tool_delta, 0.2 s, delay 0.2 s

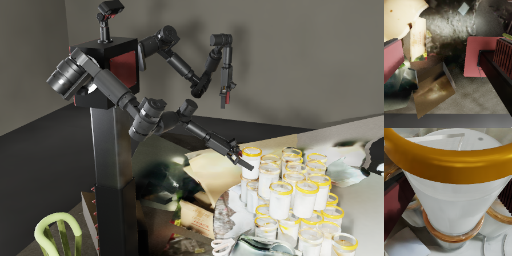R 253 786 1706, 84 54 -7, -8 1 -100, 75. L 179 707 2279, -3 100 -1, -30 -2 -95, 86. Camera 959, 0 34 94, 100 0 0

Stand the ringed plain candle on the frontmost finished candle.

R497499502501501500485
